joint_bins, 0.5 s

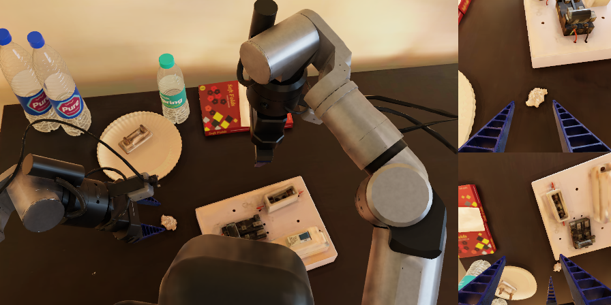R joints -120 -34 77 -50 -113 99 38, 442 -22 175, 0 3 -100, -98 -17 0, 79. L joints -8 78 1 -130 99 59 121, 322 164 44, 26 -65 -71, -93 -36 -1, 57. Camera -41 -34 994, 49 7 -87, 14 -99 0

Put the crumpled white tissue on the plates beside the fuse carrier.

128 128 128 128 128 128 128 197 120 116 103 131 108 121 126 43
